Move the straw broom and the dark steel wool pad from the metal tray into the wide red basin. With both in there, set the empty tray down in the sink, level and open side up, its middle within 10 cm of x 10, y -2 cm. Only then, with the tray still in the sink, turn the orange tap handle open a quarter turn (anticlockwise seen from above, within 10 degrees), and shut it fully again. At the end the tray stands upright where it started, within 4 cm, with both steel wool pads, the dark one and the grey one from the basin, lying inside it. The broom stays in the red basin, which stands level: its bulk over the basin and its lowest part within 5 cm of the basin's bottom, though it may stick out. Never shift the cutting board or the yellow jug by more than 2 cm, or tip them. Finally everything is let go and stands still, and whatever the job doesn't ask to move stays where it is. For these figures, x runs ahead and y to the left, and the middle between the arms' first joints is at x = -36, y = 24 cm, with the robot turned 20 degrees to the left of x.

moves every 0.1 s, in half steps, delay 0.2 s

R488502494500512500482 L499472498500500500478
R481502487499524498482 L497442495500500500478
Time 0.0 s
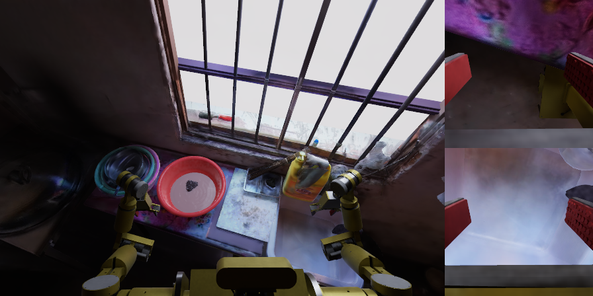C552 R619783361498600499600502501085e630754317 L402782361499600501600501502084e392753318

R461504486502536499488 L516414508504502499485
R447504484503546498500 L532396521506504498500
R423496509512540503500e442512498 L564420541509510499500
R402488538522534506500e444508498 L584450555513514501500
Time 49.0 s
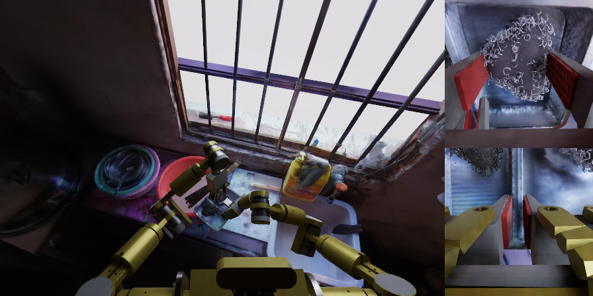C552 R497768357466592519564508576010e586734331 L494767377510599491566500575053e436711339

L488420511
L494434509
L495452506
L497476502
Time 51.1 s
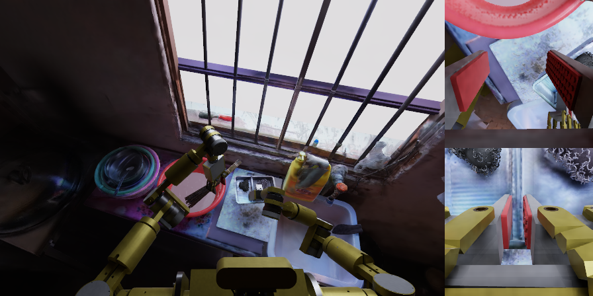C552 R536773382492592539600509501010e598740330 L492748380510599491565500576056e435694341

R540564587499528498492
R531570567500520500492
R521576546500512500492
R514566522500506500492
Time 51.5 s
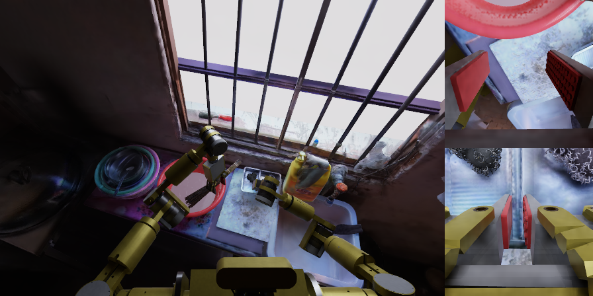C552 R545787401500592539598508480010e601741330 L492748380510599491565500576056e435694341

R505550504
R502526499
R502506499
R500498500500500500519
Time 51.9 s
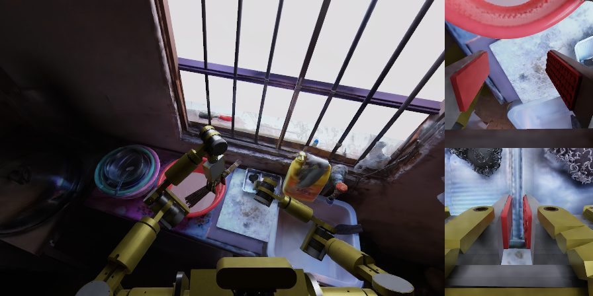C552 R547800405502592539596509475010e603744328 L492748380510599491565500576056e435694341

R500496500500500500519
R498470494500500500516
R495444489500500500505e483486507
R493418487504500499510e481482508
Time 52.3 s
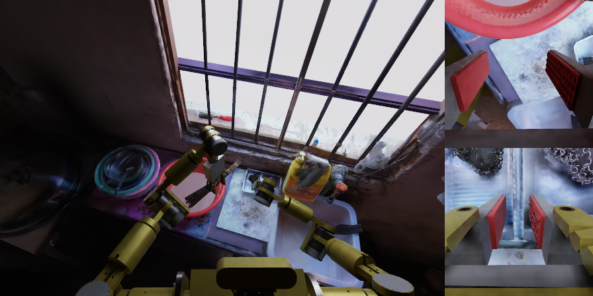C552 R548799405502592539597508475024e603744328 L492748380510599491565500576056e435694341

R492398481509500499510
R492416486510500497508
R494442492509500499500
R497472495
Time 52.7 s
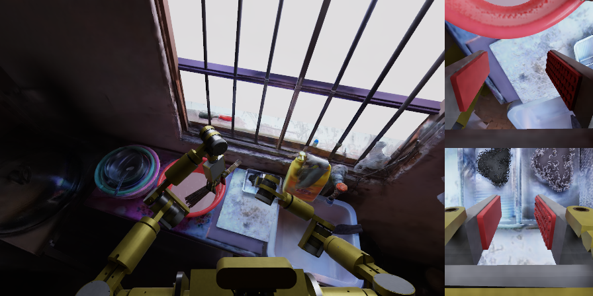C552 R547781402504590543597508475034e600740331 L492748380510599491565500576056e435694341

R497494500
hold
hold
hold
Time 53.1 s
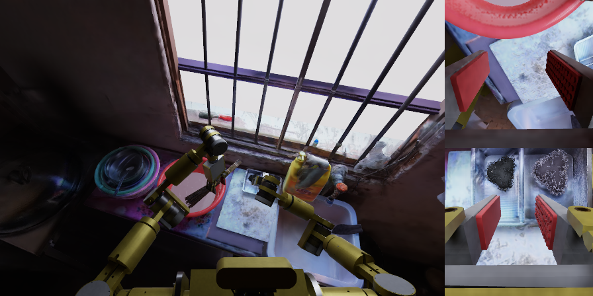C552 R547776401504589545597508475034e599739331 L492748380510599491565500576056e435694341

hold
hold
hold
hold
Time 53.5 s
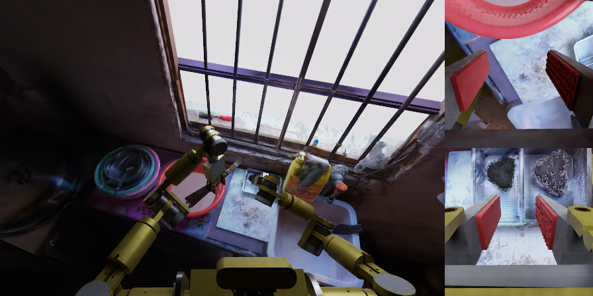C552 R547776401504589545597508475034e599739331 L492748380510599491565500576056e435694341

hold
hold
hold
hold
